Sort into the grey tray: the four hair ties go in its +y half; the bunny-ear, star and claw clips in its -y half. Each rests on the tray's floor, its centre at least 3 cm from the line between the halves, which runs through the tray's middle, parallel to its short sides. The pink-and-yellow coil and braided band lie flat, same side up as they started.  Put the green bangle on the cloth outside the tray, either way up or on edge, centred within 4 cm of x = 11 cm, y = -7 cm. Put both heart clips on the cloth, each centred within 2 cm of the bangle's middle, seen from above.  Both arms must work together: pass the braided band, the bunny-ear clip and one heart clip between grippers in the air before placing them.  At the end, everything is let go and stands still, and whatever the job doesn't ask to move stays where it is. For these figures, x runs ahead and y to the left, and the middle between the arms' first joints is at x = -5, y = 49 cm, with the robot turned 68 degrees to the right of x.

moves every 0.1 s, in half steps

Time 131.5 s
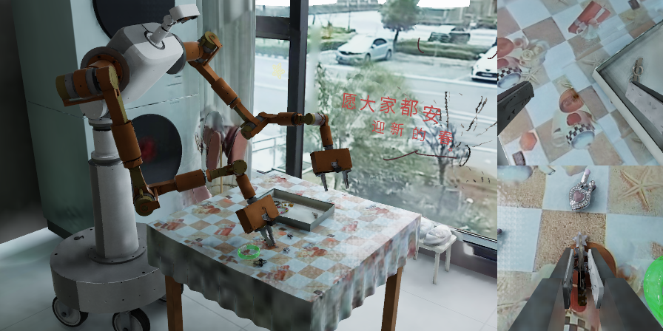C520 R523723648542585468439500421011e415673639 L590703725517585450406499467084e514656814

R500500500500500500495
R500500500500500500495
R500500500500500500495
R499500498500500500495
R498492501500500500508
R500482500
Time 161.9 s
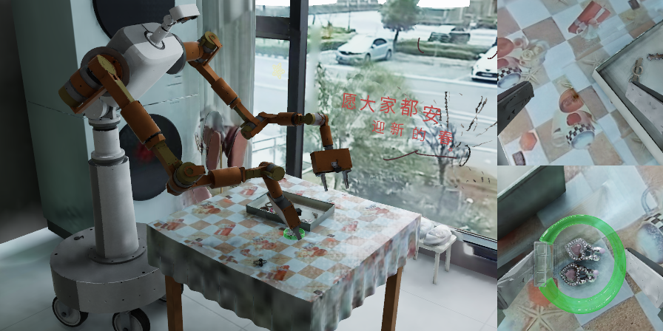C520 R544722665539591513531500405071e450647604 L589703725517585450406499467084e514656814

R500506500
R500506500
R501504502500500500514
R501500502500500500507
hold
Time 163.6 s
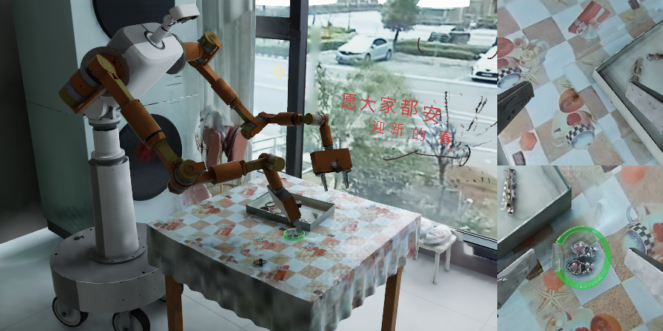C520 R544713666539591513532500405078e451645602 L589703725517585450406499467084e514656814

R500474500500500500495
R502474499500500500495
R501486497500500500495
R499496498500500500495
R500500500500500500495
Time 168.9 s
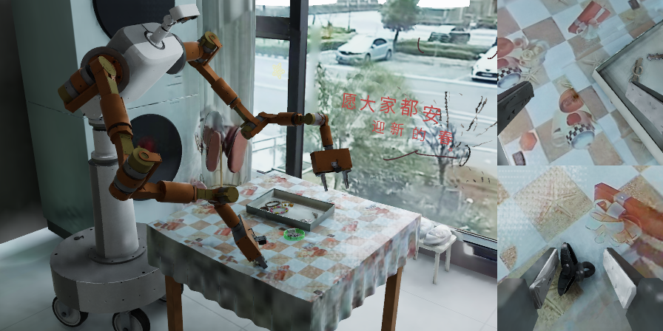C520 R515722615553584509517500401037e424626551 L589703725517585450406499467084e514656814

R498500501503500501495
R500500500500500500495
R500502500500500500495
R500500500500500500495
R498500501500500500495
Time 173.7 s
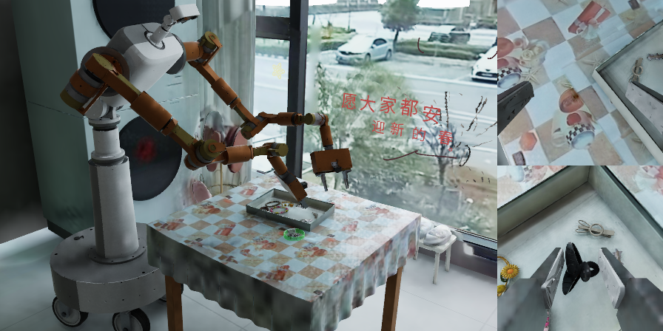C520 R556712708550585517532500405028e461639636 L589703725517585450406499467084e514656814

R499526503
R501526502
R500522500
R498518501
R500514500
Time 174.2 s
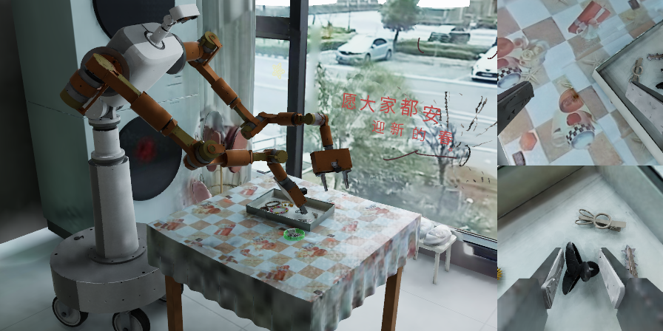C520 R556719708550585517532500405028e460640638 L589703725517585450406499467084e514656814

R500510500
R500508500
R500506500
R500502500500500500514
R501500502500500500514
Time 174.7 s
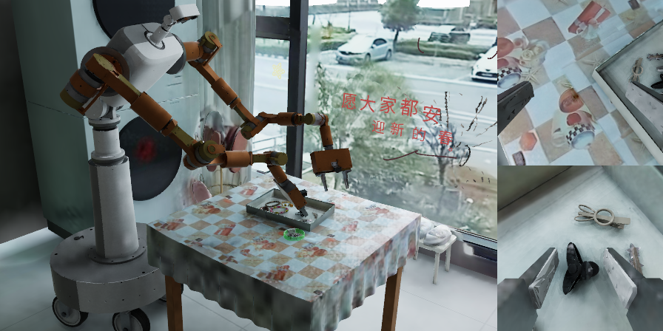C520 R556721708550585517532500405039e460640639 L589703725517585450406499467084e514656814

hold
hold
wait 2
R500490500
R500480500
R499478498
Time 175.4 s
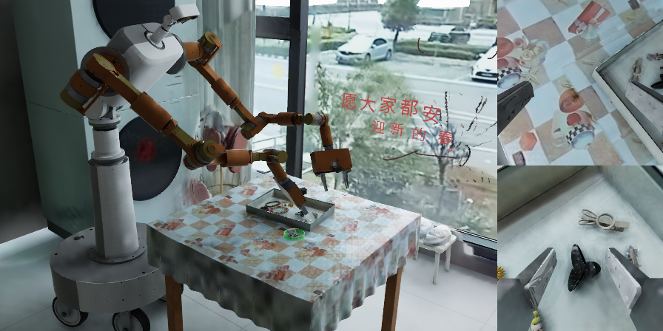C520 R556719709550585517532500405042e460640639 L589703725517585450406499467084e514656814

R500474500
R500474500
R500474500
R499474498
R499474498
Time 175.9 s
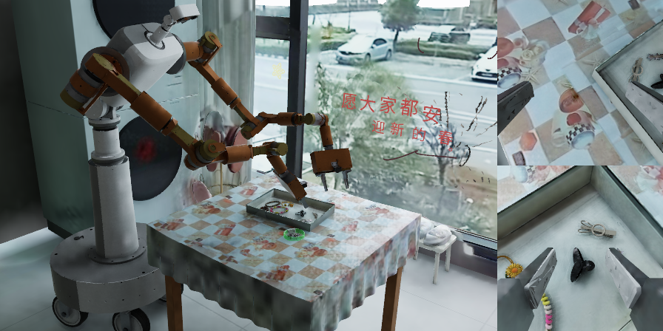C520 R556711708550585517532500405042e461639636 L589703725517585450406499467084e514656814

R502474499500500500540
R502474499500500500540
R500486500500500500521
hold
hold
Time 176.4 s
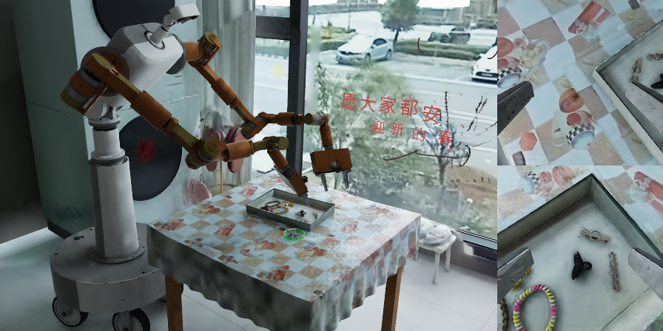C520 R556707708550585517532500405084e462638635 L589703725517585450406499467084e514656814

hold
hold
hold
hold
hold
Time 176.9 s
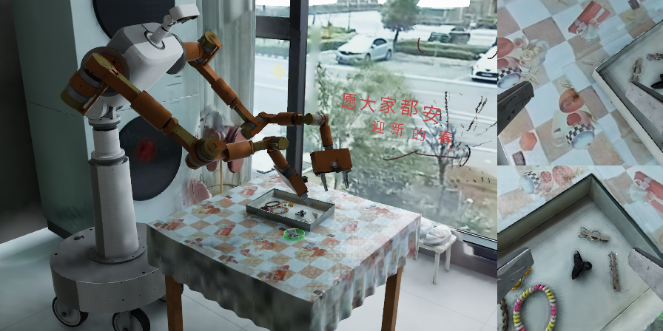C520 R556707708550585517532500405084e462638635 L589703725517585450406499467084e514656814

hold
hold
hold
hold
hold
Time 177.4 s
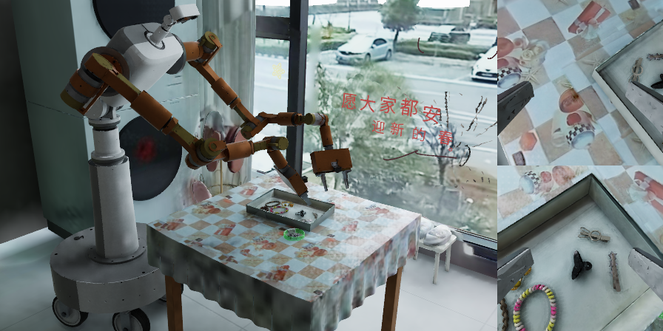C520 R556707708550585517532500405084e462638635 L589703725517585450406499467084e514656814

done
